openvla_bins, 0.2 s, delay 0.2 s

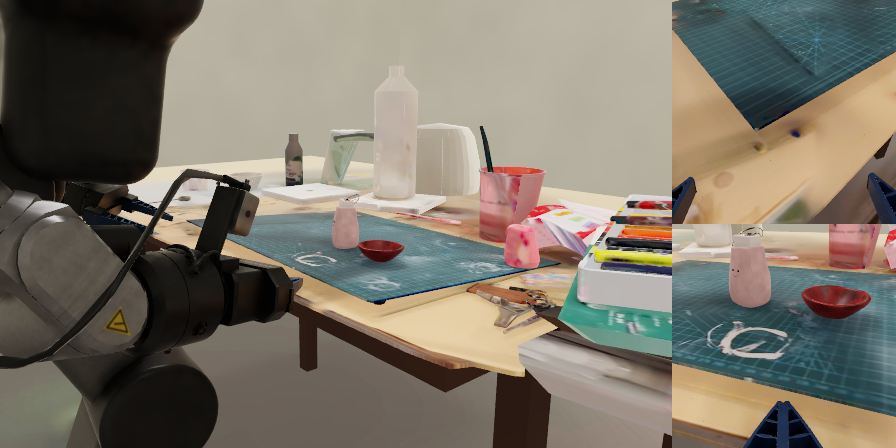R -49 70 674, 55 -2 84, 83 12 -54, 0. L -300 -1 962, 94 33 3, -4 22 -98, 94. Camera 222, 0 -98 -22

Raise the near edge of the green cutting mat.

132 127 131 128 128 128 0 128 128 128 128 128 128 235
